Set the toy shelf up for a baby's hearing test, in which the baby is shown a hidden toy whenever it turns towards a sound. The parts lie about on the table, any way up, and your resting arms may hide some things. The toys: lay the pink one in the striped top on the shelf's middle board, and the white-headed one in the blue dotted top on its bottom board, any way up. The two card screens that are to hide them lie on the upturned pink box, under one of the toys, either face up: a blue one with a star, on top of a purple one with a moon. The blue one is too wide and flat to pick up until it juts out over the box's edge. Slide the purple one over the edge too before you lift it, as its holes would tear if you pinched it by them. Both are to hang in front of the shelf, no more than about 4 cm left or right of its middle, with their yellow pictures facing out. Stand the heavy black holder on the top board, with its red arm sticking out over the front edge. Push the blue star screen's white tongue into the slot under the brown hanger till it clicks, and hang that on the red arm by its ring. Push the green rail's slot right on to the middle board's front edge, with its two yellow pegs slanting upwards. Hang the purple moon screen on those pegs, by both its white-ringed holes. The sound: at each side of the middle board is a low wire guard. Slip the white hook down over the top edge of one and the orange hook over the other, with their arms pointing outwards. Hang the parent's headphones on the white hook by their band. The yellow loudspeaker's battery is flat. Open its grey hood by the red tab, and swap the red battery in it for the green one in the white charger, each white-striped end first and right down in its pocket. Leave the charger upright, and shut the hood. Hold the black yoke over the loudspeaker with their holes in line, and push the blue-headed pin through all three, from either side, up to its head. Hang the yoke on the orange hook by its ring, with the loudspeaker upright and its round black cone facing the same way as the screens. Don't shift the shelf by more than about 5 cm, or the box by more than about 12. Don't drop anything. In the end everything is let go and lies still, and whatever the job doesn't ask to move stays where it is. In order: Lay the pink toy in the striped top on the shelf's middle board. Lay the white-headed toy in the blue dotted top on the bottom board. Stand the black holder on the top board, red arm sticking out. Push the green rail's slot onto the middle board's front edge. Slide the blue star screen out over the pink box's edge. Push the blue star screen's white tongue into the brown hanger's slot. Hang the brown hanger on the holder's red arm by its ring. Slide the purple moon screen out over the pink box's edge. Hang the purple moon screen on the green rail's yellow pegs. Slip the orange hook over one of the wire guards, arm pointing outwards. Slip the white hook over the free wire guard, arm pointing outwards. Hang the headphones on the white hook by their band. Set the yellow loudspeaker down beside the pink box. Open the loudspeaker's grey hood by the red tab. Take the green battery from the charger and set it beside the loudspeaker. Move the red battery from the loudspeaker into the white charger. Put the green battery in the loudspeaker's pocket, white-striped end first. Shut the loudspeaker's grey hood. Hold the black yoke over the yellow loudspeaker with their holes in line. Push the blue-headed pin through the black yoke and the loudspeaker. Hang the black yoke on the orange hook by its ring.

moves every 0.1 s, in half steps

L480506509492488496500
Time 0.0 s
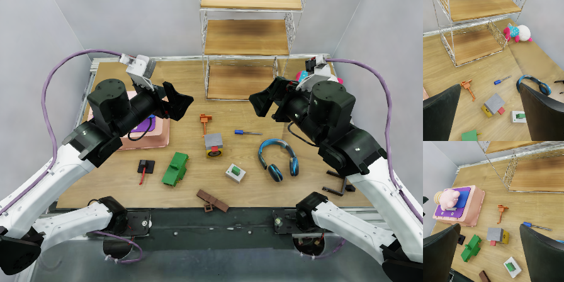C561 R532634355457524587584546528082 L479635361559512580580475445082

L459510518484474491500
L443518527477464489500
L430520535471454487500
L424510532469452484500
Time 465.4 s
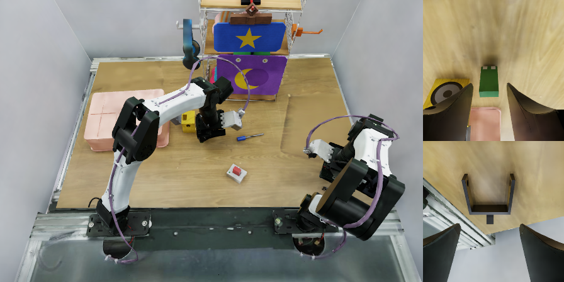C561 R605705322501600498543501590081 L492712370512599502503501400046

L500496502
hold
hold
hold
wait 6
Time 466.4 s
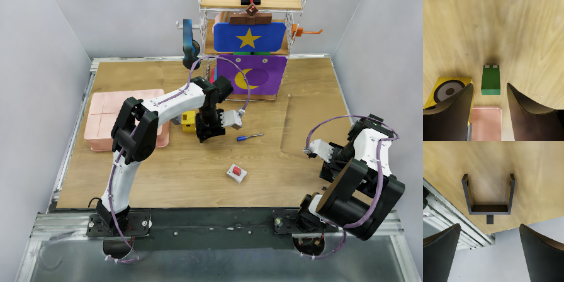C561 R605705322501600498543501590081 L492711370512599503503503400046

L500502498498500502460
L500502498498500502460
L500502498498500502466
L500502498498500502476
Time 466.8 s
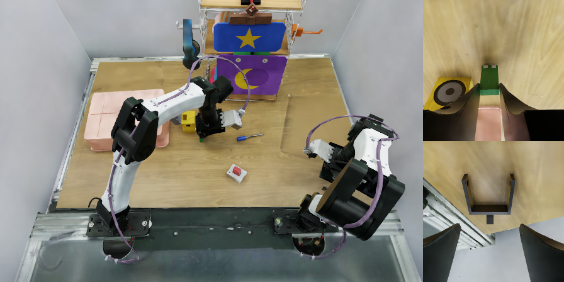C561 R605705322501600498543501590081 L492711370512599503503503400025

L500502498498500502476
L500502498498500502476
hold
hold
hold
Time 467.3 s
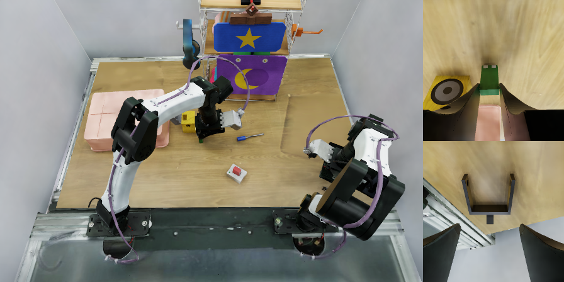C561 R605705322501600498543501590081 L491711370511599502503501400025

L506502504
L504504502
L502506500
L500506500
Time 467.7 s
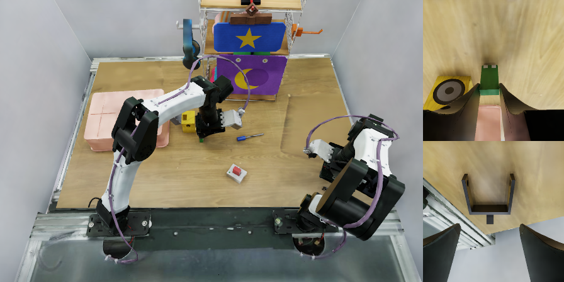C561 R605705322501600498543501590081 L492711370511599502503502400025

L500504500
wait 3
L502474502502500498490
L504444504
L502414504
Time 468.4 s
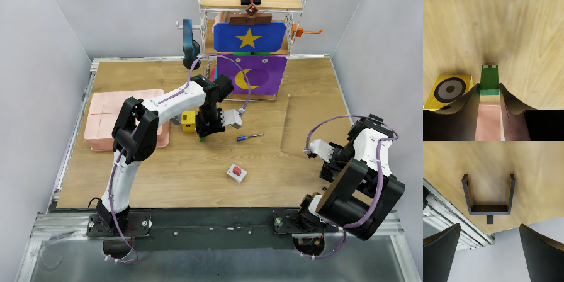C561 R605705322501600498543501590081 L492708371512599503503502400025

L498394502498498502490
L474386507498500506490
L451386512495502512490
L423424522495502516490
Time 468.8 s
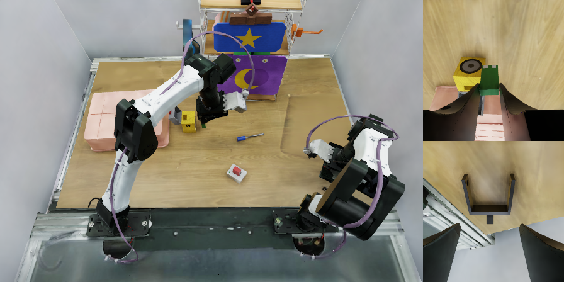C561 R605705322501600498543501590081 L494690375516598508503507400025

L406460531495502518490
L404492529495502520490
L425500526495504516490
L449506524500506510490
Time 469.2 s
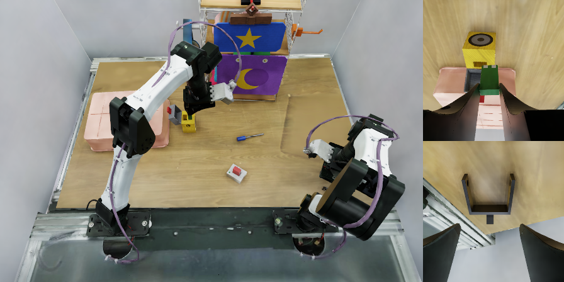C561 R605705322501600498543501590081 L483687380509599507504506400025

L465512518500508506490
L471516517502506506490
L473520515502504504490
L477516517
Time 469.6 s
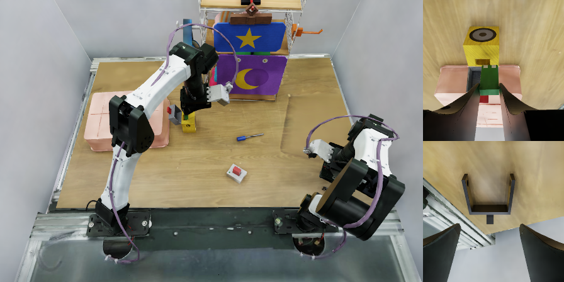C561 R605705322501600498543501590081 L479690382506600505500505400025

L479510519
L481504519506502500490
L481504517
L481504513
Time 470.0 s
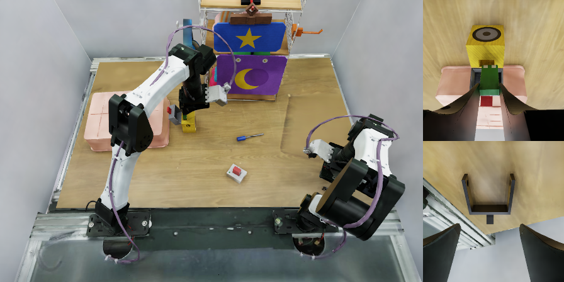C561 R605705322501600498543501590081 L478692384506600506500506400025

L486500509
L486498507
L488496505
L488494503
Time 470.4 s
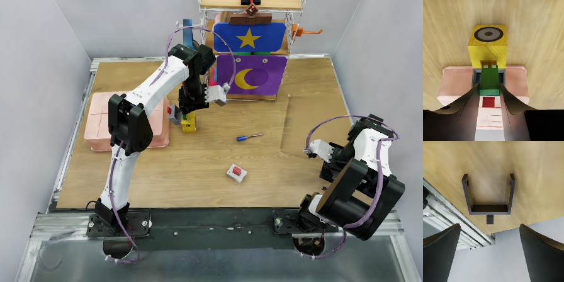C561 R605705322501600498543501590081 L477692385506600507499507400025

L488494503
L488494503
L488494503
L492490502
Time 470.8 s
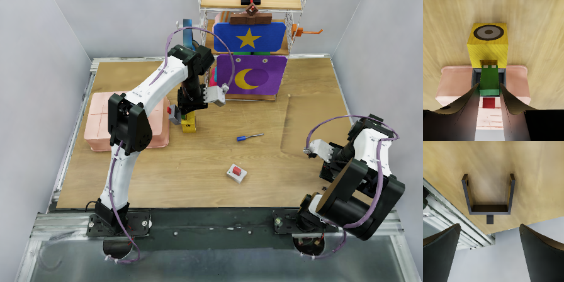C561 R605705322501600498543501590081 L476693385505600506500506400025

L498488500
L502484500
L502484500
L502492500
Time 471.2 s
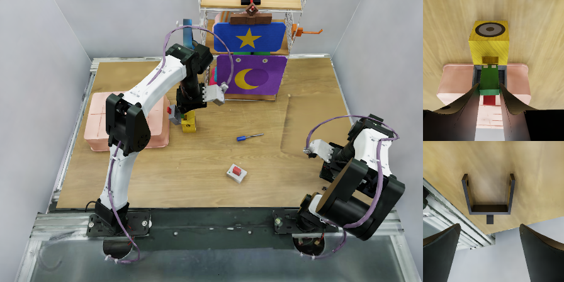C561 R605705322501600498543501590081 L475692385506600508500508400025

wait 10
L506508500
L508512500500500502490
L510516502
L510520504500498504490
L508524506
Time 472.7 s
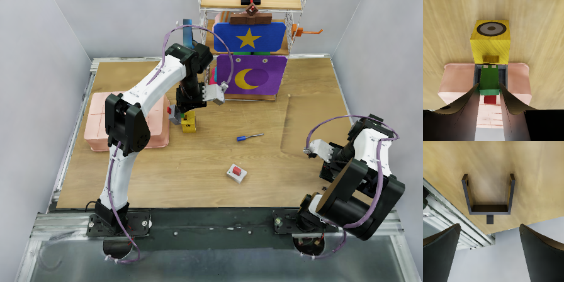C561 R605705322501600498543501590081 L475692386506599508500508400025

L508528504
L510524504
L508520502
L508520500
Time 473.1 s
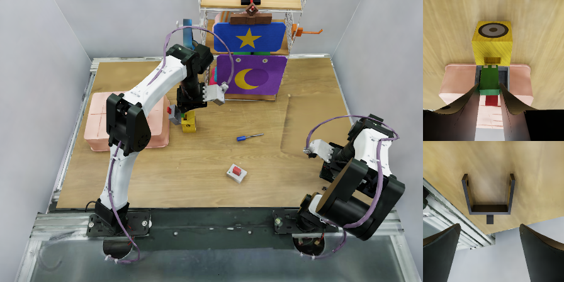C561 R605705322501600498543501590081 L476692387505599509500509400025

L506520498
L506520498
L506518498
L502514498
L500508498
